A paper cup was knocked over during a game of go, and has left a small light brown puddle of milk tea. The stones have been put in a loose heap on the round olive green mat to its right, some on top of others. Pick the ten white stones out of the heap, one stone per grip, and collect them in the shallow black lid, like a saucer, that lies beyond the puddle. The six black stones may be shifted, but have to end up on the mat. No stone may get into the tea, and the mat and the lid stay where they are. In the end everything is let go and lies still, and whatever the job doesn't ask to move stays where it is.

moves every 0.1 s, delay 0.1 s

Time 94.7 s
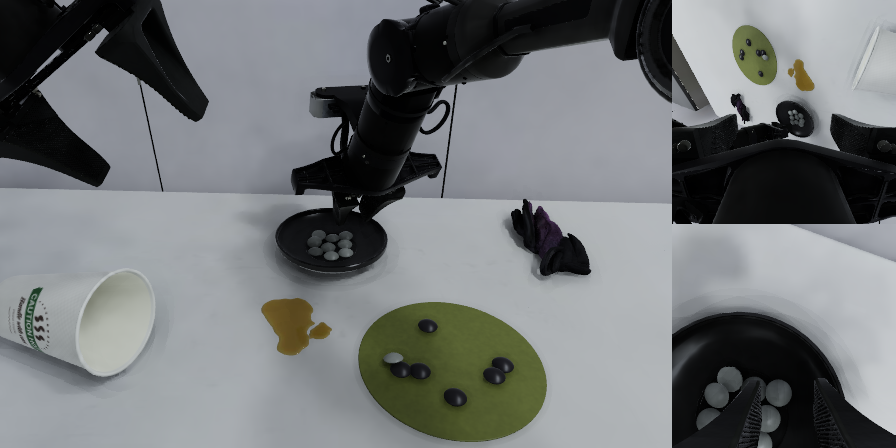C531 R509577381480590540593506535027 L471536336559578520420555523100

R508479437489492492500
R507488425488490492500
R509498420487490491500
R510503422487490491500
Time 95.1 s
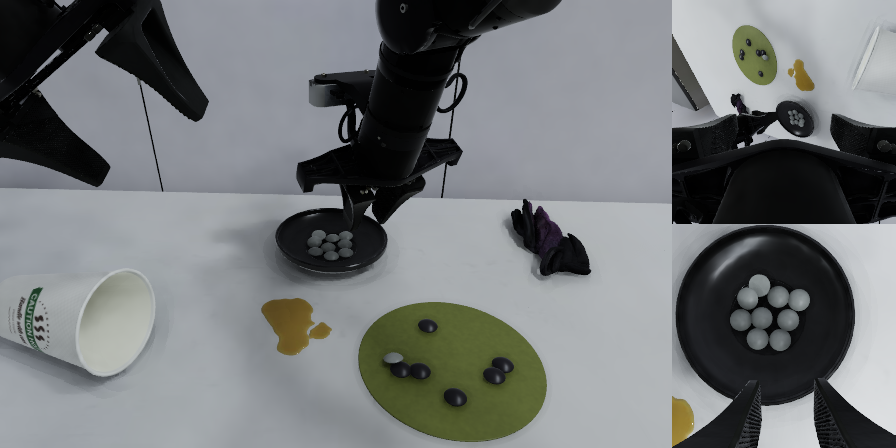C531 R512570363483594528591503542027 L471536336559578520420555523100

R509505432488490491500
R509506439488490490500
R508507450488490490500
R508508456487491490500
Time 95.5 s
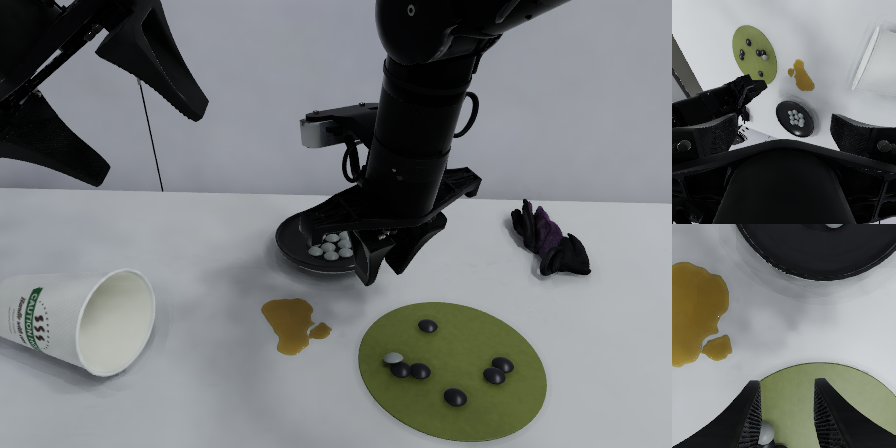C531 R514571341490599513585502552027 L471536336559578520420555523100

R508509465488491490500
R508509471488491490500
R506512478490493492500
R504514485491494493500
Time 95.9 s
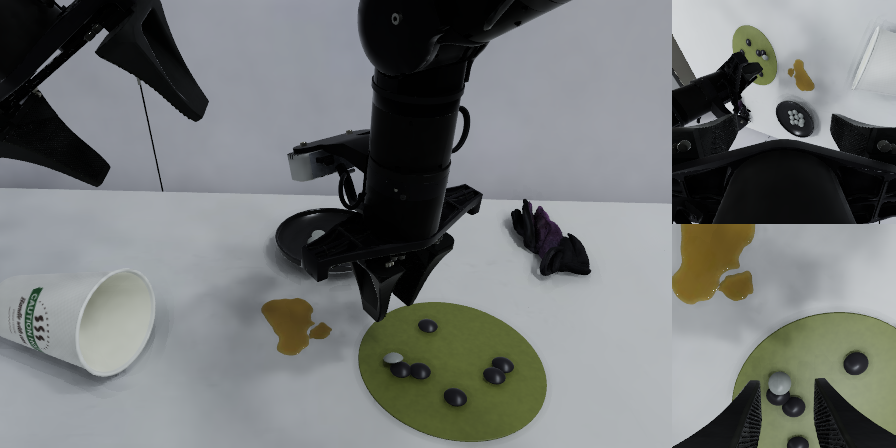C531 R515573334496600504581501559027 L471536336559578520420555523100

R503511490494496495500
R502506492496498497500
R502503493497499498500
R501502493498499498500
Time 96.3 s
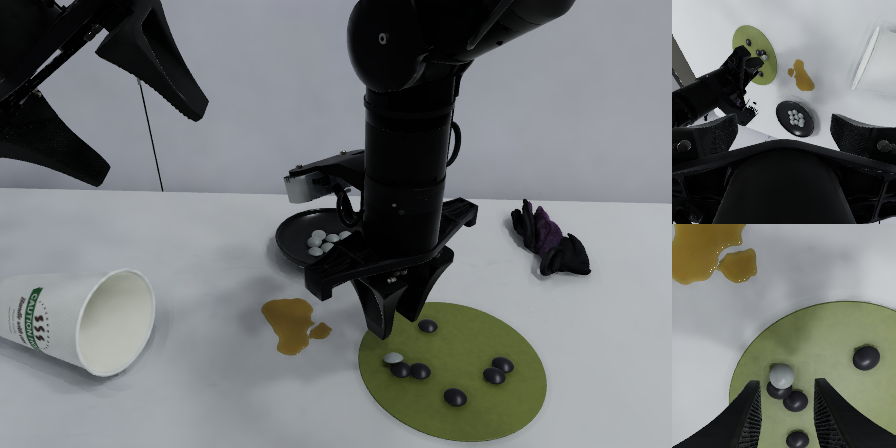C531 R515575333499600499579501561027 L471536336559578520420555523100

R501502494498499498500
R502502494498499498500
R502502494498500498500
R501502496
R501502497
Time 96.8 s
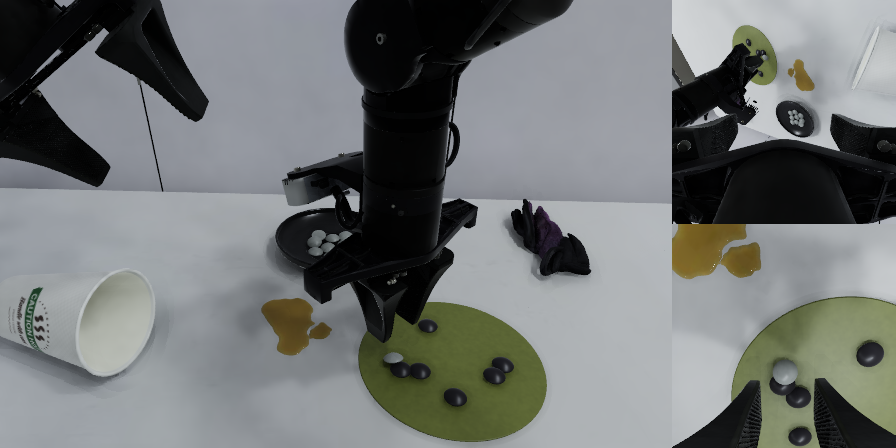C531 R515576332500600498579501562027 L471536336559578520420555523100

R501502498
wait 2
R502506501
R502511502
R502517503
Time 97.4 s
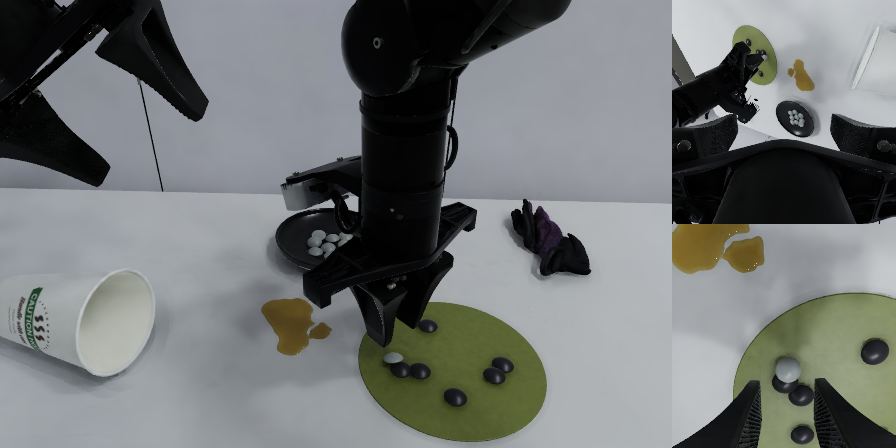C531 R516576331501600497578501562027 L471536336559578520420555523100

R502520503
R502519504
R502516504
R501511504
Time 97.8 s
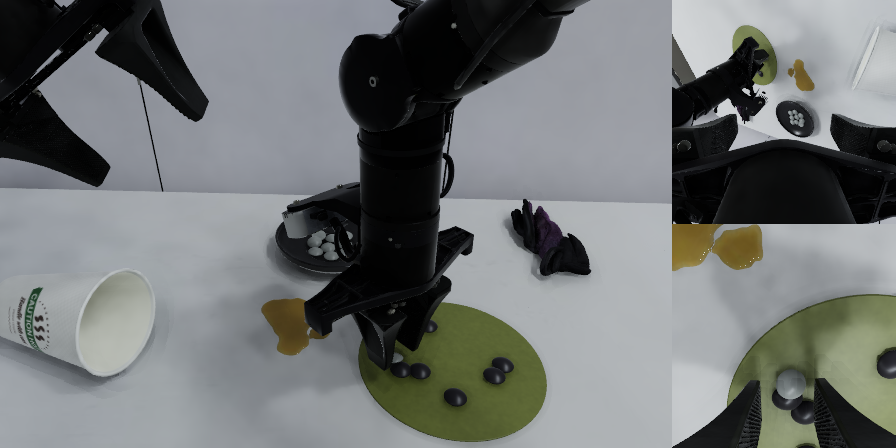C531 R516582330502600496578501562027 L471536336559578520420555523100

R501507504
R501504505
R501503504
R501502504
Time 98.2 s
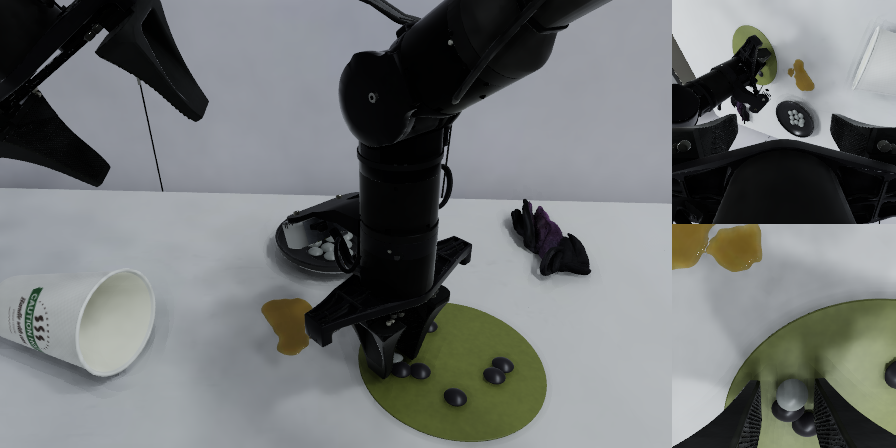C531 R516584330502600496578501562027 L471536336559578520420555523100

R501502504
R501503505
R502503505
R501502504
R501502504
R500502504501500501482
R501502504501500501482
R499502502501500501489
R498502500500500501495
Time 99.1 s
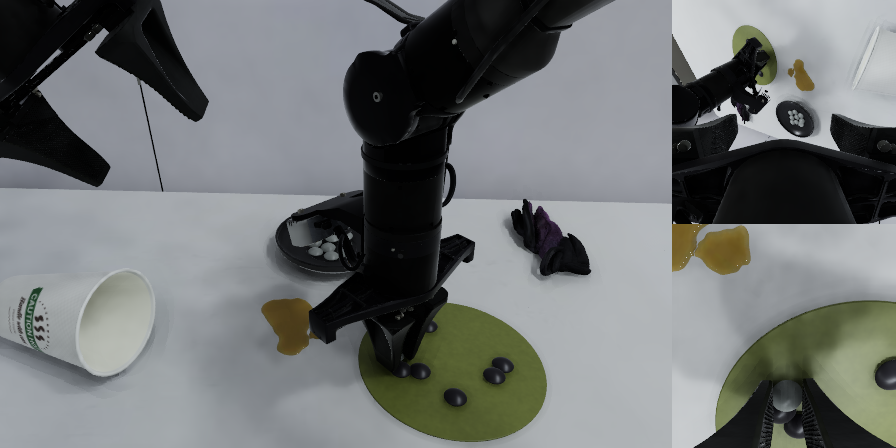C531 R517584331502600497578501562015 L471536336559578520420555523100

R498502500500500501495
R498502500500500500495
R498495500500500500504
R498489500
R499478501
R499468501
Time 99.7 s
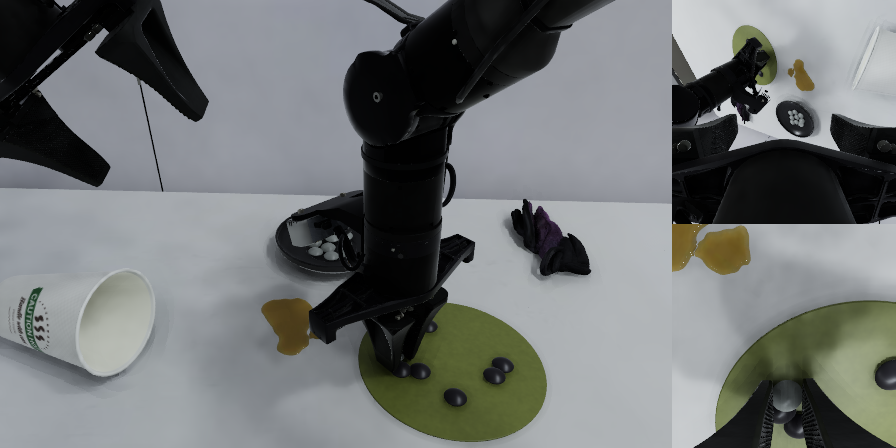C531 R517584331502600497578501562015 L471536336559578520420555523100

R499469501
R499476500
R499484499
R500487499
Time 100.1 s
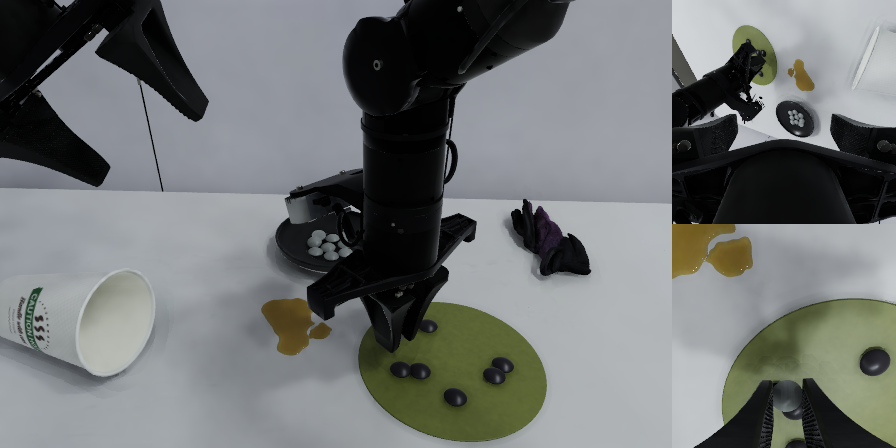C531 R516579332501600497579501562015 L471536336559578520420555523100

R500487499
R499488499
R499489499
R499493499
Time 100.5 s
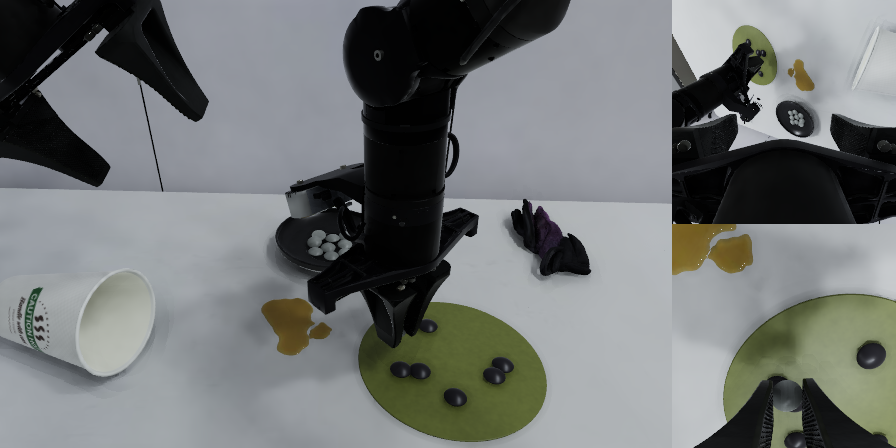C531 R517577332502600497579501562015 L471536336559578520420555523100

R499497499
hold
hold
hold
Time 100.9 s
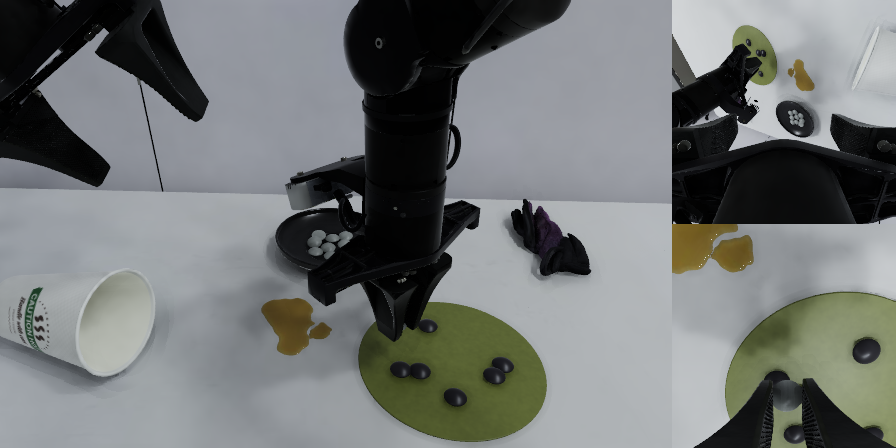C531 R517576332502600497579500562015 L471536336559578520420555523100

R496494509502499502490
R493488518504499503490
R491481534508499506490
R492479545511500507490
R490483554512500508490
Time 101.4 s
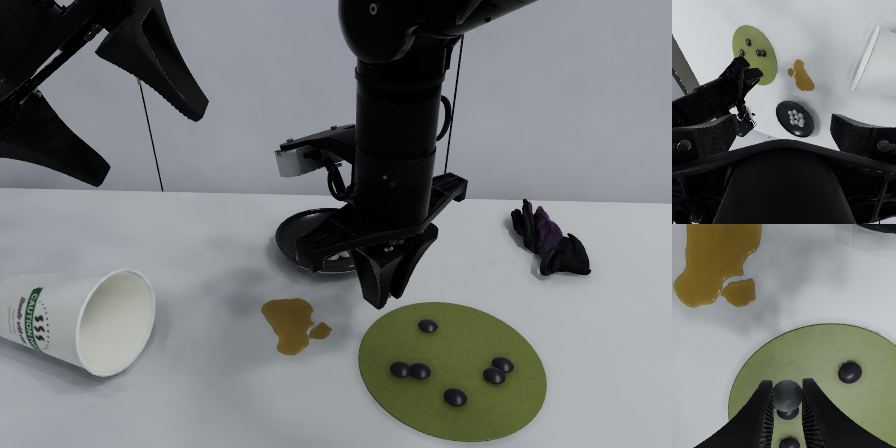C531 R513569341496600506578500563014 L471536336559578520420555523100

R487489559511500508490
R479499556511500507490
R473507552511500507490
R472516540510500507490
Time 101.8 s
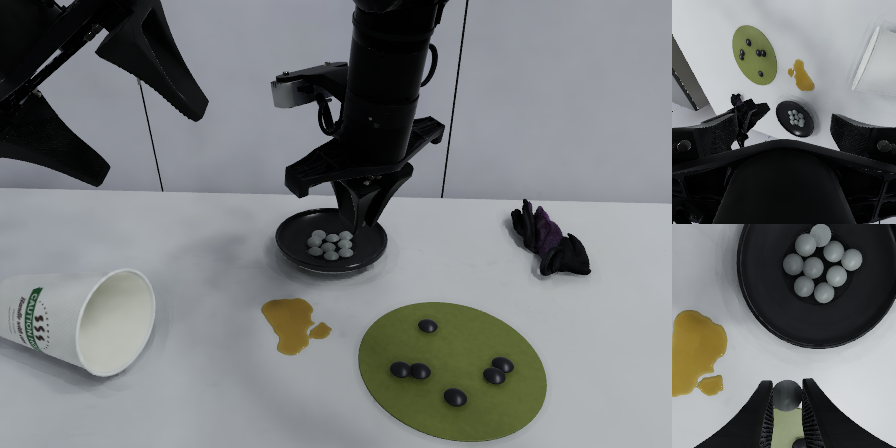C531 R507565360487597520579498562014 L471536336559578520420555523100

R472522532510500507490
R478525522509500506490
R483526516508500505490
R489524510505500504490
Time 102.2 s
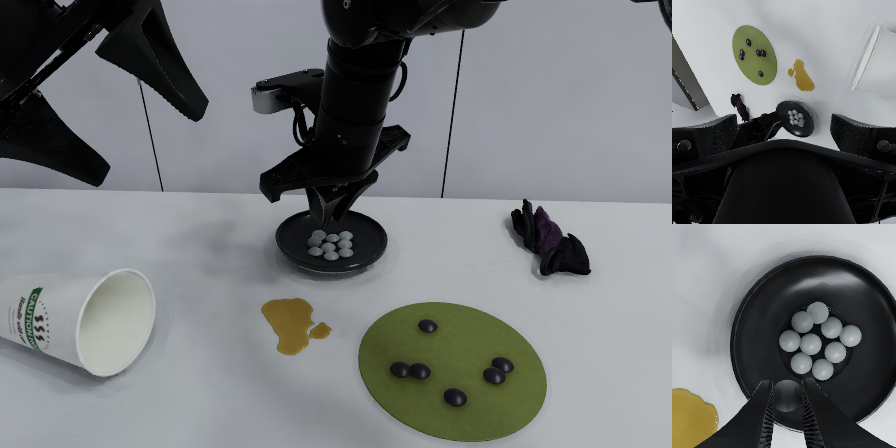C531 R501570368481594528578497562014 L471536336559578520420555523100

R495524505
R499522502
R500520500
R501515500
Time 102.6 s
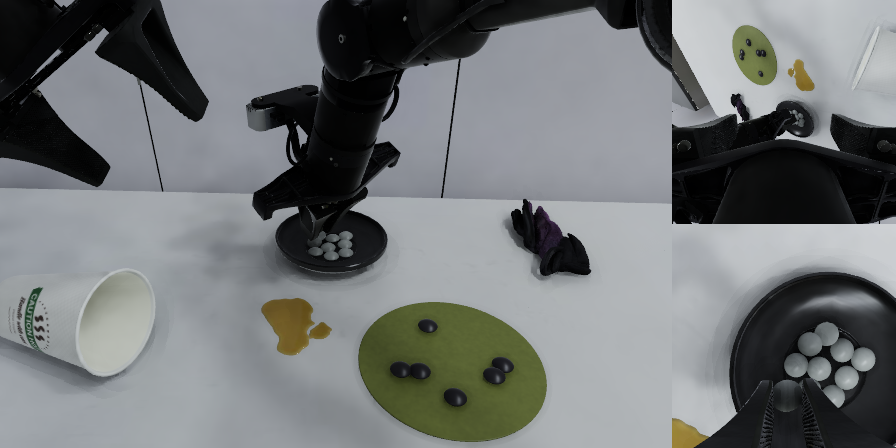C531 R499575369479593531578497562014 L471536336559578520420555523100

R501512500
R501510501
R501510501
R501509501
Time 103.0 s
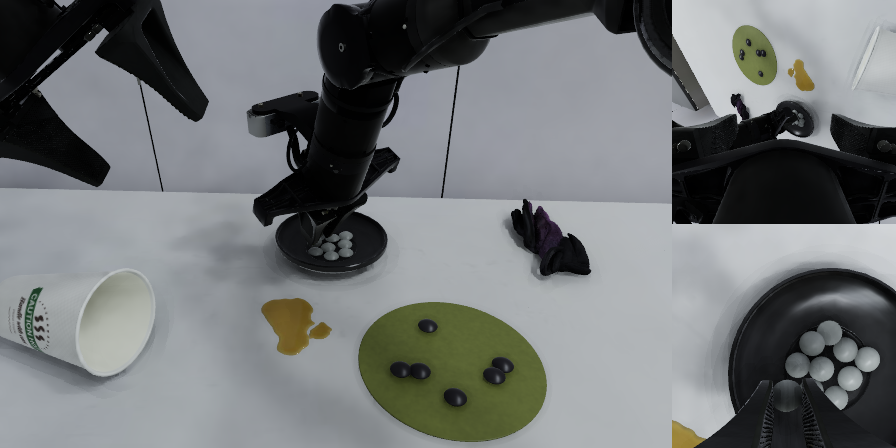C531 R499576369479593531578497562014 L471536336559578520420555523100

R501509501
R501508500
R501506500
R501503501
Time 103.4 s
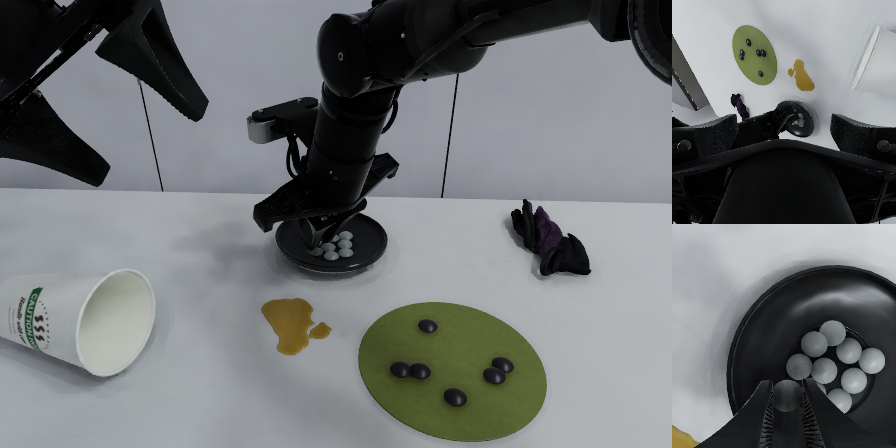C531 R498578369479593531578497562014 L471536336559578520420555523100

hold
hold
hold
hold
R500498501500500500514
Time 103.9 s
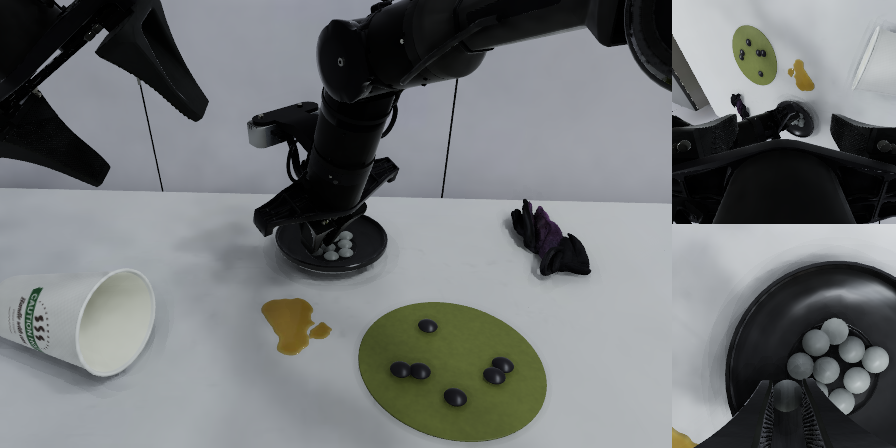C531 R499579369479593531578497562014 L471536336559578520420555523100

R500498500500500500514
R500489500500500500511
R500481499
R504468494
